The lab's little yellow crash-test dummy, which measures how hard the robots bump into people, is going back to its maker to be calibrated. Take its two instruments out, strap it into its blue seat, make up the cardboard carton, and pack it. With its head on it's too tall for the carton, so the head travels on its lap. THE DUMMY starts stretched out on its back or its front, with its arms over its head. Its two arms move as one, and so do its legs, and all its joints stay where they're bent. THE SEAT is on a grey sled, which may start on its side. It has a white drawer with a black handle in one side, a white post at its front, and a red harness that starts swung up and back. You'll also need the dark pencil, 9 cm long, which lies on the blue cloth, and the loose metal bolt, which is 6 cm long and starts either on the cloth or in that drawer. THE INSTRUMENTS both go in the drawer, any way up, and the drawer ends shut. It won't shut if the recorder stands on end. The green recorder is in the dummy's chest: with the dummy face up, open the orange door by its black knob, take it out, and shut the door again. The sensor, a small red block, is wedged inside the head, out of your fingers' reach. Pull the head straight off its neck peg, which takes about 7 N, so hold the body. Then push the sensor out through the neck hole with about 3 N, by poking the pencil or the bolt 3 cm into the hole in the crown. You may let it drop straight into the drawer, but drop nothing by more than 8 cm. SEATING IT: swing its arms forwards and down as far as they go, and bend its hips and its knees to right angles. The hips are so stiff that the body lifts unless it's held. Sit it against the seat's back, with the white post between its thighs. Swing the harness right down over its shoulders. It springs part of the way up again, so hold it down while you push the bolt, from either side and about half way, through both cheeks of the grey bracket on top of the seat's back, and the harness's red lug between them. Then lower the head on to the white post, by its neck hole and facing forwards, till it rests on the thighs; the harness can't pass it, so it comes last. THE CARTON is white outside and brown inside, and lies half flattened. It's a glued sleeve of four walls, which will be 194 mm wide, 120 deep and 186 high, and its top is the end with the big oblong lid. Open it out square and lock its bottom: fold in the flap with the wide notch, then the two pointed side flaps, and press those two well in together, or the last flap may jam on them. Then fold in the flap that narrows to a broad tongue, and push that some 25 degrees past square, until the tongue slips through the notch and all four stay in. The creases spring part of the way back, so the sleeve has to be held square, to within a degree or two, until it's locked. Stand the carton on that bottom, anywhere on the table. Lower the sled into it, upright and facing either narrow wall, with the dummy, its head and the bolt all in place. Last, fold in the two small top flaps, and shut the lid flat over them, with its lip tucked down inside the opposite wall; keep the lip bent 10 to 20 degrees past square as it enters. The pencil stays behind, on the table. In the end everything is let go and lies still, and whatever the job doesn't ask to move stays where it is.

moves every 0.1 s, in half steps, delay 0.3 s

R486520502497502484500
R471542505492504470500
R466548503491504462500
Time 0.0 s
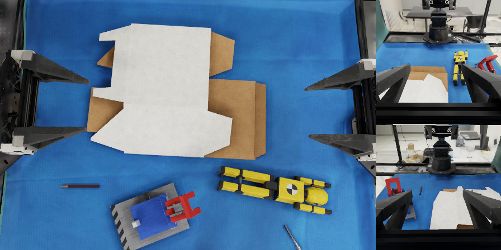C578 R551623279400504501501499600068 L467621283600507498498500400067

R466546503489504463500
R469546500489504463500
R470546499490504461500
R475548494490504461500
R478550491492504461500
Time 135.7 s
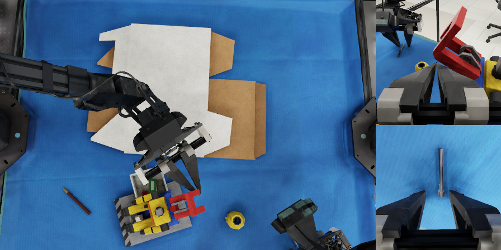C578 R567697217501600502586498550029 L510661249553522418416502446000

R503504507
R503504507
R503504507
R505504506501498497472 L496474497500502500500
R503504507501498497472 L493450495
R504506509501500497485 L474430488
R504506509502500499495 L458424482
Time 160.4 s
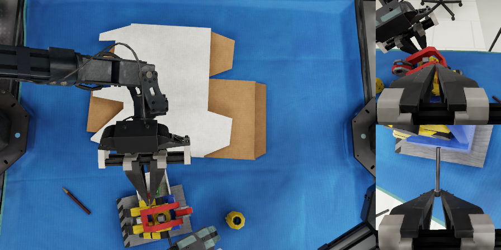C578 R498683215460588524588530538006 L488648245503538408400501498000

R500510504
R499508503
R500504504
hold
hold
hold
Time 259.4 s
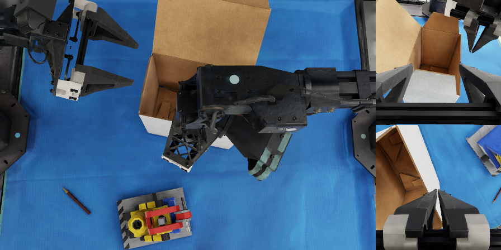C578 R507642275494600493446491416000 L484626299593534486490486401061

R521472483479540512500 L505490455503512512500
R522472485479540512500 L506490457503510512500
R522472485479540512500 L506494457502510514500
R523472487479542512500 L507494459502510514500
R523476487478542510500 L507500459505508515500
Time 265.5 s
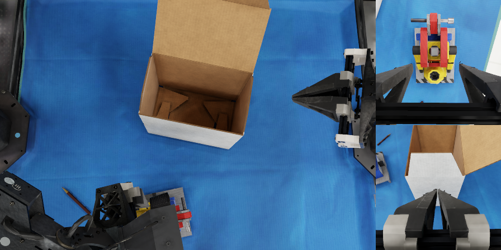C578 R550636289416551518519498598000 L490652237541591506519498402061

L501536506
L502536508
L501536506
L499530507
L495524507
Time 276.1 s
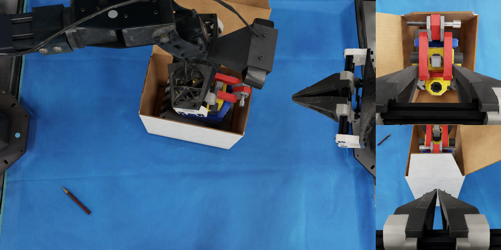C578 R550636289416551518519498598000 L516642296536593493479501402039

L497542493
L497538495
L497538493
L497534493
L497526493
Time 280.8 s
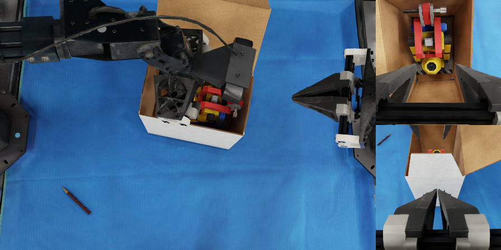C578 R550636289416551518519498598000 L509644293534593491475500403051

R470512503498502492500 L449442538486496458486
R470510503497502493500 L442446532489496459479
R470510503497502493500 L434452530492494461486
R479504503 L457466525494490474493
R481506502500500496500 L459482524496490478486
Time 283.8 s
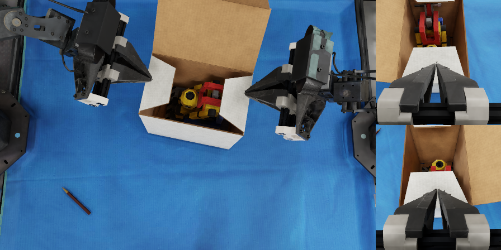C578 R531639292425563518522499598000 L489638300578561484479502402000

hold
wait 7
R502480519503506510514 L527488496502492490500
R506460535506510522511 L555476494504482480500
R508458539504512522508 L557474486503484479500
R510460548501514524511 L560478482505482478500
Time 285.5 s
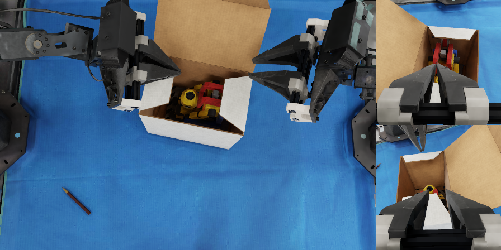C578 R531625301414543527532504595022 L504633299588547501497506400000

R516476552493516521512 L538496477508482485500
R518476556489516528511 L542498477509476482500
R525478570485520534507 L545498465512472479500
R529486575485520534500 L541498456511472477500
R534502566483516533500 L530498452510470475500
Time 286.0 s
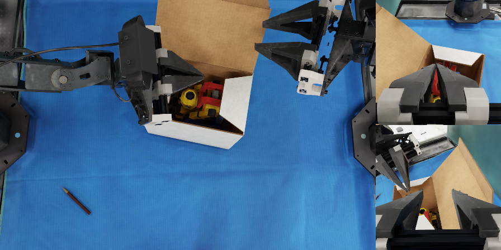C578 R533616311410527534539517591043 L513633297591536518515510402000

R535514559480512532500 L521498448512468474500
R534538548477506527500 L507498441510466475500
R533554537476502523500 L496496433510466475500
R529576519472496516500 L480496427508464474500
R528584507471490514500 L466498425508464474500
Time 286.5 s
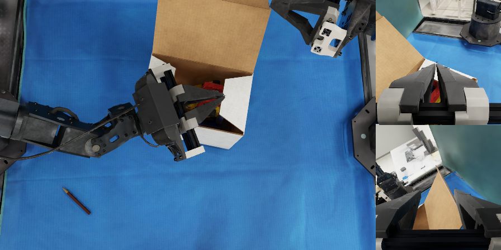C578 R540613324409506541540540582044 L520634287589519542540511409000

R520586495471486509500 L453494425508466474500
R514578487470484508500 L446494429507468477500
R508564485475486503500 L452492443505476482500
R500550487479488501500 L450490447506478484500
R494542487480486501500 L445490446506476484500
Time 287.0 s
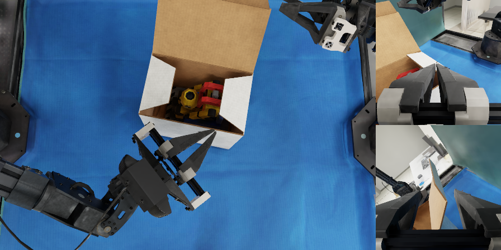C578 R544625325406501533527561575044 L514636272576502566565505425000

R490540489480486501500 L441490442505476482500
R469532500487490500500 L459488457503486488500
R446526508490496498500 L479488479504496494500
R446510499509498496500 L494488496
R455502486525500492500 L497488499
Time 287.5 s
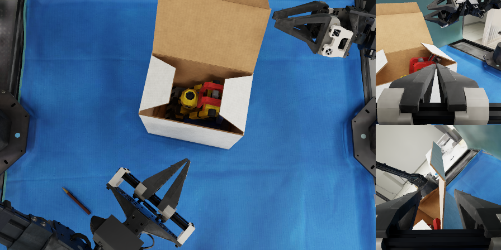C578 R542631322403502523517571568044 L503636261563494577578500437000

R473498477537502489500 L497490499
R484496472539502488500 L497490499
R494490470539502490500 L497490499
R496486469542502491500 L497492499
R496488469542502491500 L497492499
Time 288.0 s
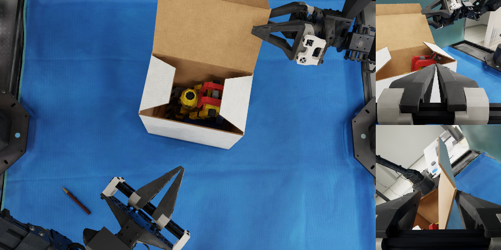C578 R533631320402502521519558579044 L503636260562493578578500437000

R495490467541500489500 L497494499
R497492466539500490500 L497496499
R497492466539502490500
R497496466539502490494
R495504462539500490494
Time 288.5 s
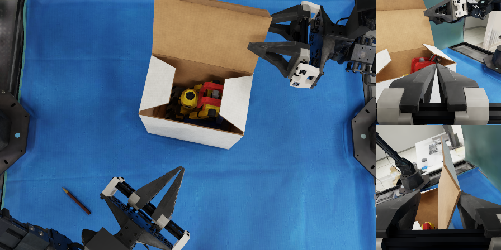C578 R531627312402502521521522595044 L503635260563492578578499437000

R495510462539500490492
R495514462539502488495
R497518461539502488494
R497522461536500487500
R499526465536500487494
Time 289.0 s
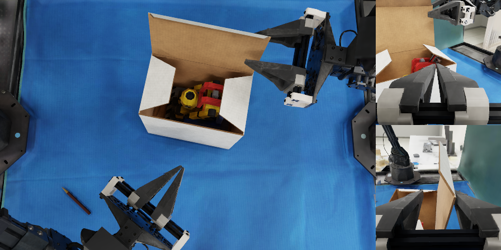C578 R529625305402500521521489597036 L502635260563492578578499437000

R499532465539500488495
R499536465539500488493
R496540464538502486495
R497544466538502486495
R497546466538500486500
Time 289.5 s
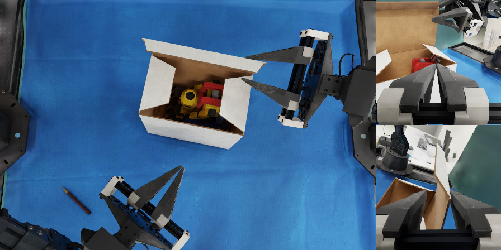C578 R528626297402499521519455587027 L502635260563492578578499437000

R500548471540500485494
R498550472540500485495
R501542484525502488500
R502540486522502490500
R503542488523500489500
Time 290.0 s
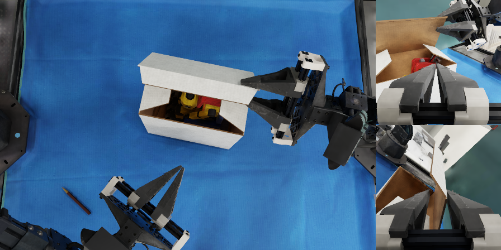C578 R526630289402498520515425565018 L502635260563492578578499437000

R502542486523500489500
R505538491514500489500
R505534491513500489500
R505536491515500490500
R504542489517500490500
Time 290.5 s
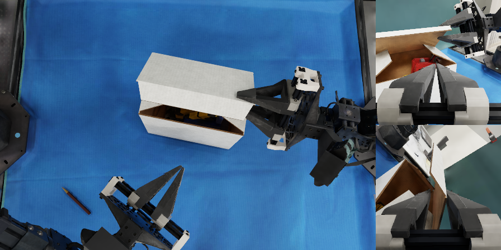C578 R525634287402498521512415551018 L502635260563492578578499437000

R504540489519500489500
R505538491514500489500
R506532495509498491500
R507528497503498492500
R507526497501498493500
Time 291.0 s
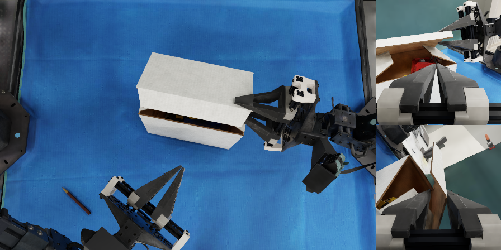C578 R525636285402498521511408539018 L502635260563492578578499437000

R509526500501500493500
R508526498501500493500
R506520499499500494500
R504510498
R502508499
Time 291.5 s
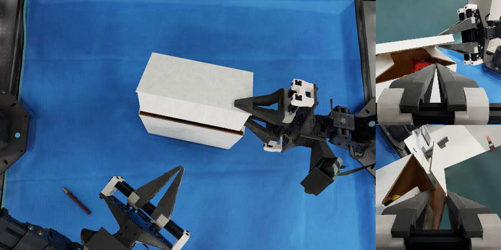C578 R525639285402499521509408538018 L502635260563492578578499437000

R502506499
hold
hold
hold
hold
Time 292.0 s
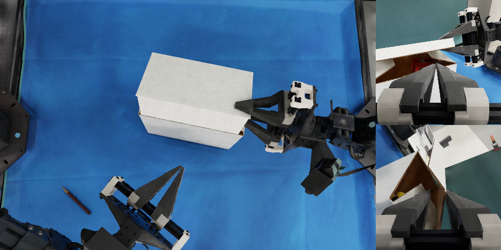C578 R526640285402501520507408538018 L502635260563492578578499437000

R506496504491502504500 L519496517
R513492509482506509500 L539492535
R511490510486504507483 L555490549
R505486506492502506483 L561486557
R504488503498502505494 L561488553
R504488505 L560492551
R503488501 L561494548
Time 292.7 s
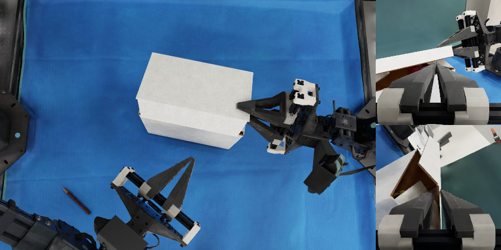C578 R527640286403501522509411544003 L509633266563492577577499437000

R501490502 L563496552
R500494500503500501499 L543520539
R501498497504500500499 L526540527
R500498496 L513542514
R499500494509500500499 L508536512
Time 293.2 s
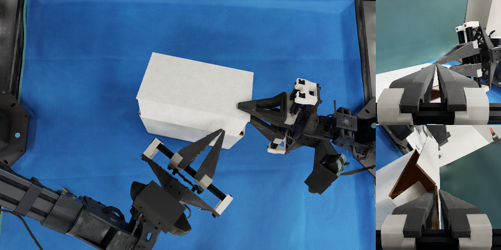C578 R527640286403500523511411544003 L520631277563492577578499437000

R498506492513500498499 L506536517
R498504492509500500499 L504532518
R497506493510498497499 L505528520
R496506491510498497499 L506530522
R495508489510498497499 L506530526
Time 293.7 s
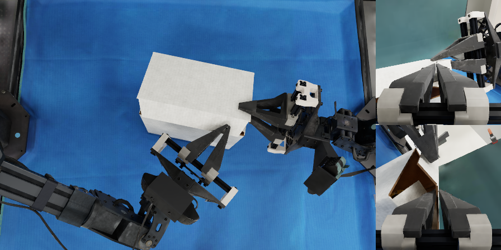C578 R528640286403499524511409541002 L522636278563492577577498436000

R496506491508498498499 L504528527
R497504488508498498499 L504526531
R497506488508498498499 L503524534500496504500
R497508488510498497499 L505528538500494504500
R496506487508498498499 L505524538499494503500
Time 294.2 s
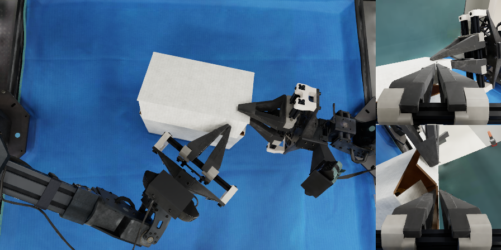C578 R527641285403499524509407536002 L522638278564491576576498435000

R496504487506496499499 L502522532499494503500
R497502488 L502520532500494504500
R497502488 L501520530500494504500
R495500489 L501520530500494504500
R495500489 L500520529499494503500
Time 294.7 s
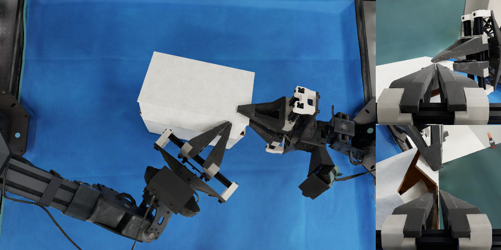C578 R527642285403499525509406533002 L523639279565491576576498435000

R495500489 L500518529499494503500
R496500491 L502516528499494503500
R496500491 L500518529500494504500
R497498488 L501516524499494503500
R496498491 L500516527499494503500
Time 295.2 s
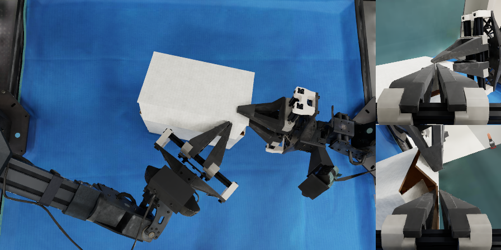C578 R527643285403499524508405531002 L523639280565491575576498435000

R496498491 L501514526499494503500
R497498495 L496508511499494503500
R498498496 L493502495499494503500
L490496478499494503500
R499498498 L489492463
L492492461
L498492468
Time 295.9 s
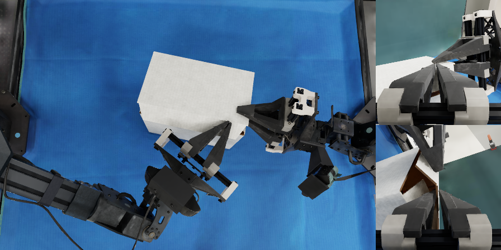C578 R527643285403499524508405531002 L523639280564492577577499436000

R500498500 L503506483
R499500498 L507518492
L506516495
L504514500
L504516509
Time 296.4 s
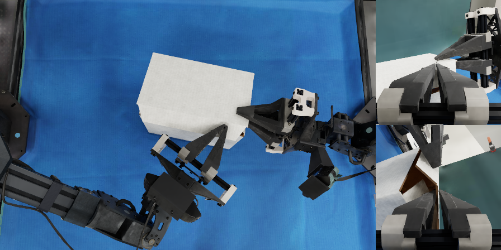C578 R527643284403499523508405530002 L521640278562493578578500438000

R498498496 L504518518
R497498495 L504518522
R497498495 L504516527
R497498495 L503514534
R497498495 L503514539
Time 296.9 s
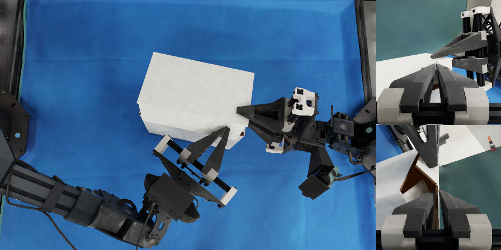C578 R527643285403499523508405531002 L522640278564491577577499436000

R497498493 L501512544497494504500
R497496495 L501512544497494504500
R497496495 L499510545497492504500
R497498495 L499510543498492501500
R497496495 L499510543498492501500
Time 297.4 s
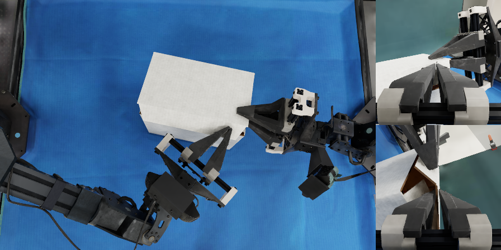C578 R527643284403500523508405531003 L523641278566491575575499434000

R497496495 L498510546496490502500
R497496495 L499512543497490504500
R497498495 L497510544497490504500
R497496495 L497510544497490504500
R497496495 L497512544497490504500
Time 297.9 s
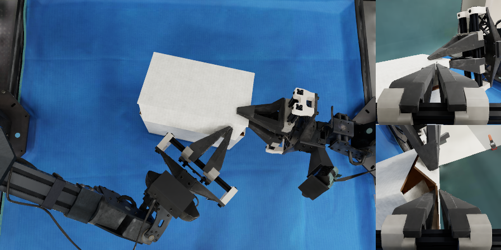C578 R527643284403500524508405531003 L524641278566491574575499433000

R498498496 L496510542497490504500
R497496495 L497510544497490504500
R497498495 L497512544497490504500
R497498495 L500514551497490504500
R497496493 L502516555497490504500
R496496491 L501516562499490503500
R496494491 L502516564499490503500
R497496490 L501516571497488504500
R497496490 L501516575496488502500
R496494491 L501518575496486502500
R497496488 L497518572495486504500
R495496489 L495520573496484506500
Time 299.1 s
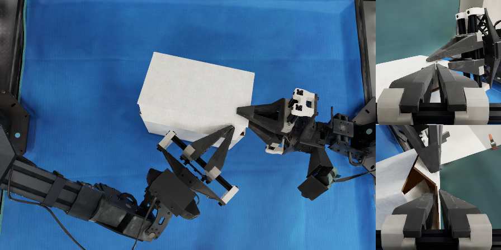C578 R527643284403500524508405531003 L525640278568490573573499432000

R497494490 L496518571495484504500
R497496488 L495518571497484504500
R497494488 L495518571497484504500
R495494489 L495518571497484504500
R496496491 L495518569497484504500
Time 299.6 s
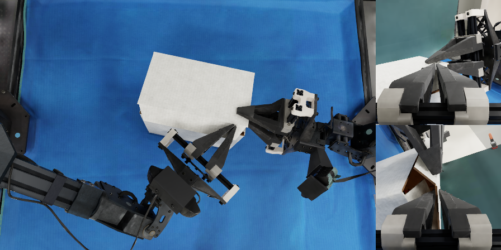C578 R527643284403500524508405531003 L525640279568490572573499431000

R497494490 L495520569498484505500
R497494490 L495520571498484505500
R497494493 L490514549497484504500
R497496493 L487506533495484504500
R497494495 L485508529496484506500
R498494496 L485504516497486504500
R498494496 L487504506496490502500
R500494500 L487500495496492502500
R500494500 L490502489
R499494503 L493502490
R500496504 L496500487
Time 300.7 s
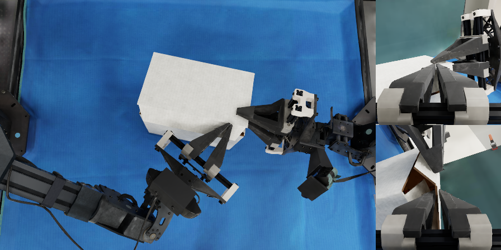C578 R527643284403500523507405531003 L523640279564491576577499436000

R500496504 L497498484
R503496505 L497498479
R501498506 L497496475
R501496506 L498496472
R501498506 L499496476
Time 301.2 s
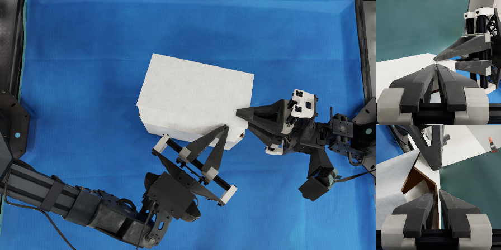C578 R527643284402500522507405531003 L522640278562493578578499438000

R501498506 L500496482
R503502505 L502494486
R500500504 L500496487
L500496487
L500498491
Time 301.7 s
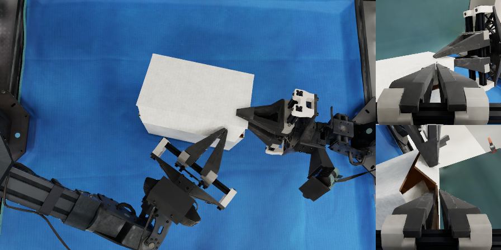C578 R527642284402499522508405531003 L521640277562493578579499438000

L500498496
hold
hold
hold
L500500496
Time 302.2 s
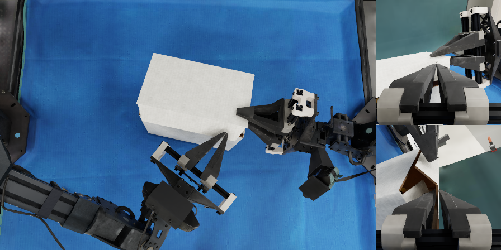C578 R527642284403499522508405531002 L521640275562493578578499437000

L500502491
L498504492
L499506494
L498510501
L500510504
L500510509
L501512511
L502512517
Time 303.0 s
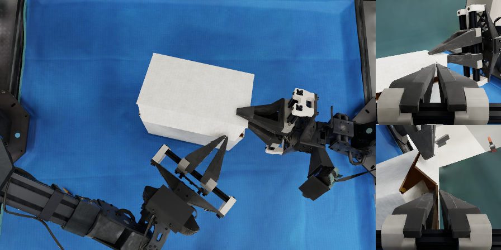C578 R527642284403499522508405531002 L521641274563493578578500437000

R499500498 L502516523
L502514532
L503512534
L501510530
R499500498 L500510536
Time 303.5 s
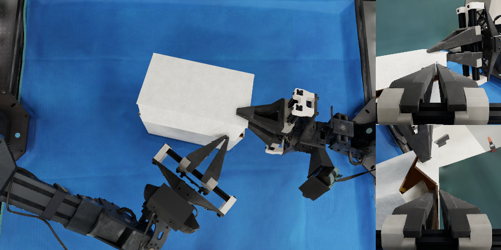C578 R527642284403499523508405531002 L522642275563492577577499436000

R501500497 L499508540
R500500496 L498510547499494503500
R497498495 L499506549498494501500
L498504547498492501500
L496504546496492502500
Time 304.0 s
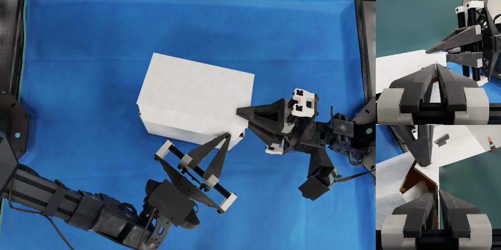C578 R527643284403499523508405531002 L523642275565491575575500434000

L496504546496492502500
L497502544496492502500
L496504542498492501500
L495504545498490501500
L495504545498490501500
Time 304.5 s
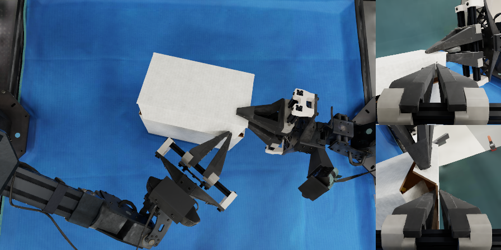C578 R527643284403499523508405531002 L523643276566491575575500434000

L495502540497490499500
R500500496 L495500540497490499500
R500498496 L495500540497492499500
R500498496 L497504548498492501500
R500500496 L498504556498492501500
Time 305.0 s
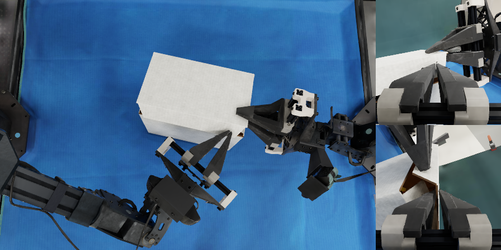C578 R527643284403499523508405531002 L523643276566491574575500434000

R500500496 L497506555498490501500
R500498496 L497502557498490501500
R500500496 L497500559497490499500
R500500496 L498502561497488499500
R499502494 L499500563497488499500
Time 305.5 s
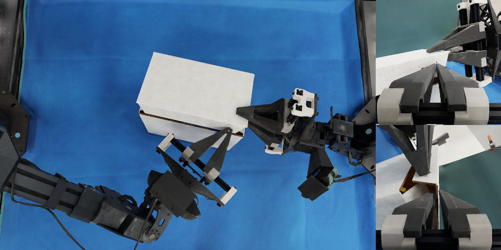C578 R527643284403499523508405531002 L524644278567492574574500433000

R500500496 L498500565497490499500
R499500494 L498502565500490500500
R498500492 L498500565498488501500
R498498492 L496498564497486499500
R498502492 L496498562497486499500
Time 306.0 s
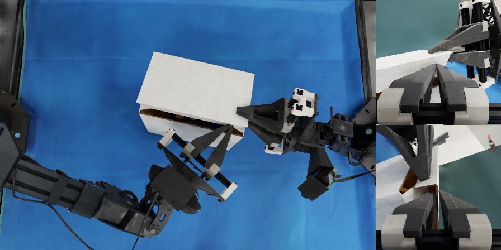C578 R527642284403499524509406532002 L524644280568492573573500432000

R499502489 L495496563497486499500
R498500492 L495498563497486499500
R497500490 L496496562497486499500
R497500490 L495498563497486499500
R498502492 L495496563497486499500
R498502492 L496496562497486499500
R499500489 L495498563497486499500
R500500491 L495496563497486499500
R498500492 L495498563497486499500
R500500491 L495498563499486498500
R498504492504498498499 L497498548497486499500
R500504491 L496500533497486499500
R499506494505498497499 L496500529497486499500
R500506491505496497499 L494500520500488500500
R501506493507496497499 L494502514500490500500
R501506493507496497499 L494502510500490500500
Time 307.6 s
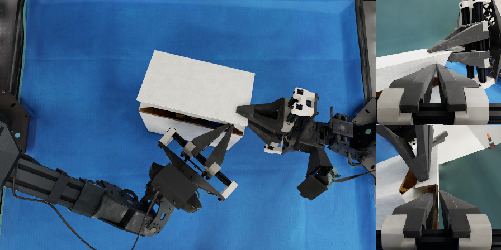C578 R527642285403499525509406531002 L524644280567493574574499433000

R499508494507498497499 L495502503500492500500
R501508493507498497499 L495502504502494499500
R502506495 L496500500
R502506499 L496502497
R502504499504498498499 L497502493
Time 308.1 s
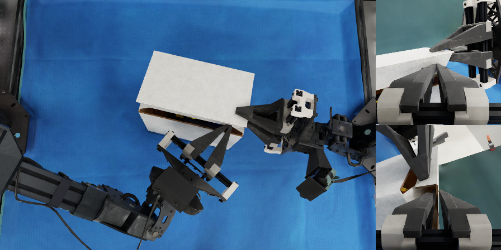C578 R527643284403499524508405529002 L524645280564493576576499436000

R503506501 L497502495
R503506501
R502506504
R502506504
R503504505
